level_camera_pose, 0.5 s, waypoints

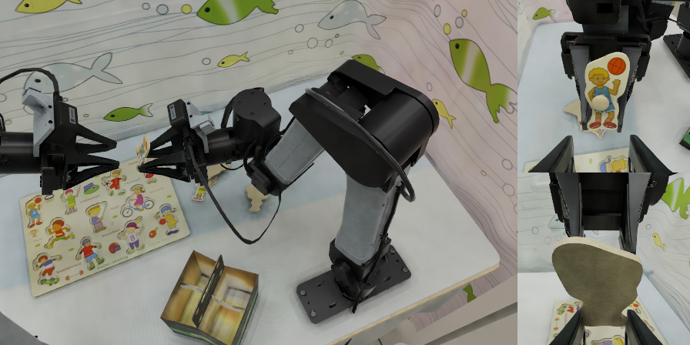R -176 524 353, -97 -4 -25, -25 -6 97, 27. L -224 488 339, 87 41 28, 29 3 -96, 35. Camera 709, 0 85 53, 100 0 0
R456631338403496475475494597027 L444622335587541528529503404035

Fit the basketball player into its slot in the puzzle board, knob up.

R456631337404496473473492596022 L445619335587540529529507404036
